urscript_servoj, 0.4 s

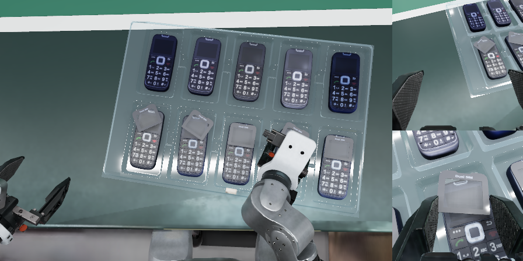R joints 5 -1 25 -33 37 40 -71, 233 -125 31, 66 -35 -66, -46 -89 1, 48. L joints 21 39 71 -48 -20 72 -79, 166 276 180, 74 -32 -59, -36 -93 4, 82. Camera 157 -12 703, 14 10 -99, 3 -100 -9
servoj([0.0860, -0.0131, 0.4295, -0.5747, 0.6373, 0.7024, -1.2306]) # right
rq_move(107) # right
servoj([0.3730, 0.6858, 1.2367, -0.8324, -0.3409, 1.2592, -1.3758]) # left
rq_move(0) # left

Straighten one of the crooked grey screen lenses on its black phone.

servoj([0.1202, -0.1467, 0.4049, -0.6579, 0.7215, 0.7714, -1.1210]) # right
rq_move(118) # right
